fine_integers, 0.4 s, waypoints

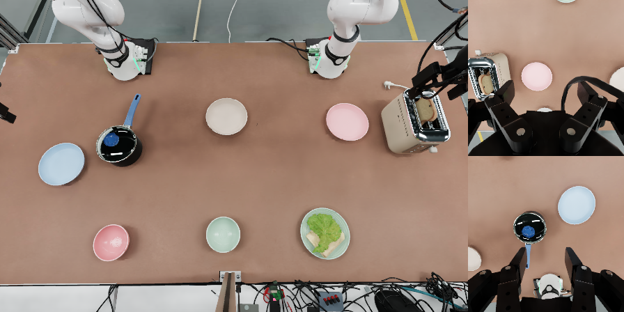R 532 -578 490, -4 1 -100, -15 -99 0, 53. L 519 494 550, -1 2 -100, -3 -100 -2, 87. Camera 832 25 1035, -32 0 -95, 1 100 0
53174,-57845,48962,-31281,2309,669,5254,51910,49427,55042,-31230,395,194,8740

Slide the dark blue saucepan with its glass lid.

44743,-53017,38496,-31000,2797,2265,4969,51910,49427,55042,-31230,395,194,8740
